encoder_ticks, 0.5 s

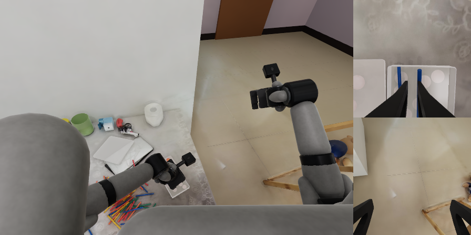R joints -1 20 5 -127 8 76 0, 588 -290 323, 73 -15 -66, 0 -97 23, 89. L joints -9 32 -51 -96 6 46 -15, 401 45 31, 20 -33 -92, -85 -52 0, 11. Torso joints 484. Base. Camera 65 61 749, 70 -1 -71, -1 -100 1
2032,2274,2107,598,2136,2913,2046,89,1950,2412,1462,953,2119,2571,1882,11,484,0,0,2048

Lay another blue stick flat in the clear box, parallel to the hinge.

2032,2274,2107,598,2136,2913,2046,89,1961,2415,1464,972,2112,2565,1885,11,484,0,0,2045
